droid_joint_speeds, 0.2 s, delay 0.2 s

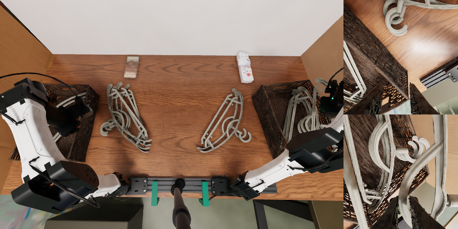R joints -41 120 128 -89 29 -23, 265 -587 234, -22 -45 -87, -29 -82 50, 11. L joints 35 93 91 -89 0 77, 222 408 215, -1 0 -100, -65 -76 0, 31. Camera 61 31 791, 36 1 -93, 1 -100 -1

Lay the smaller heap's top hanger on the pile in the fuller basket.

[-0.08, 0.25, -0.04, 0.26, -0.18, -0.03, 1.00, 0.00, 0.00, 0.00, 0.00, 0.00, 0.00, 0.64]
